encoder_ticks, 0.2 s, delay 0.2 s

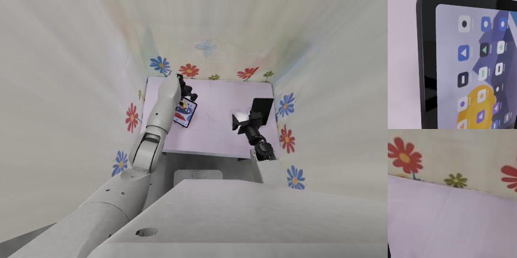R joints 32 -8 2 119 -3 -14 7, 439 -190 338, 93 20 -29, 21 -98 2, 89. L joints 25 4 -16 -57 -73 -21 79, 625 113 155, -4 -19 -98, -86 50 -6, 89. Torso joints -41. Base. Head 0 72. Camera 159 59 970, 30 -1 -95, 1 -100 1
2411,1957,2071,3403,2019,1893,2126,89,2329,2093,1872,1404,1218,1807,2947,89,-41,0,0,2048,2048,2865

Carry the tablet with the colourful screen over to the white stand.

2408,1923,2111,3347,2039,1962,2169,89,2334,2096,1853,1433,1221,1812,2924,89,-41,0,0,2048,2048,2865
